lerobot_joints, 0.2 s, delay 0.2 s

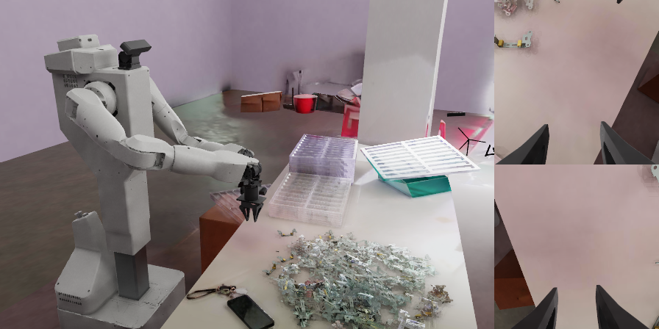R joints -75 -32 94 69 -7 -45 68, 696 -141 103, 1 0 -100, 99 -14 1, 32. L joints 25 25 -34 -89 6 44 42, 646 24 100, 36 -63 -69, -86 -51 1, 42. Torso joints -305. Base. Camera 1188 -1643 912, -30 89 -34, 95 32 0
{"right_j1.pos": -74.9, "right_j2.pos": -31.7, "right_j3.pos": 93.6, "right_j4.pos": 68.8, "right_j5.pos": -6.8, "right_j6.pos": -44.7, "right_j7.pos": 67.9, "right_grip.pos": 35, "left_j1.pos": 25.2, "left_j2.pos": 25.1, "left_j3.pos": -34.2, "left_j4.pos": -89.4, "left_j5.pos": 6.4, "left_j6.pos": 44.1, "left_j7.pos": 41.9, "left_grip.pos": 47, "t1.pos": -305.4, "forward.pos": 0.0, "left.pos": 0.0, "turn_left.pos": 0.0}

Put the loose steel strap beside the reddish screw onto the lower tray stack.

{"right_j1.pos": -74.9, "right_j2.pos": -31.7, "right_j3.pos": 93.6, "right_j4.pos": 68.8, "right_j5.pos": -6.8, "right_j6.pos": -44.7, "right_j7.pos": 67.9, "right_grip.pos": 35, "left_j1.pos": 25.2, "left_j2.pos": 25.0, "left_j3.pos": -34.2, "left_j4.pos": -89.4, "left_j5.pos": 6.4, "left_j6.pos": 44.1, "left_j7.pos": 41.9, "left_grip.pos": 48, "t1.pos": -305.4, "forward.pos": 18.3, "left.pos": -7.0, "turn_left.pos": 0.0}
